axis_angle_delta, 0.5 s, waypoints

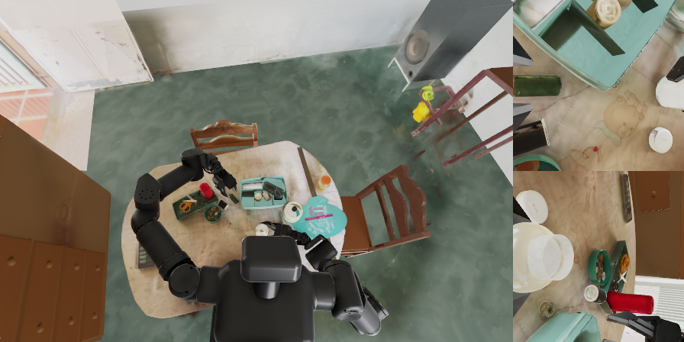R 234 9 41, 19 92 -34, 98 -20 0, 55. L 411 171 63, -33 -34 -88, -71 71 0, 35. Camera 17 40 1204, 41 1 -91, 5 -100 2

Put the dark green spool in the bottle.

right position: 0.0 0.0 0.0; rotation: 0.99 -0.14 0.04 0.1; gripper: 1.5
left position: -0.1 0.0 -4.5; rotation: 0.48 0.67 -0.56 0.1; gripper: 3.6
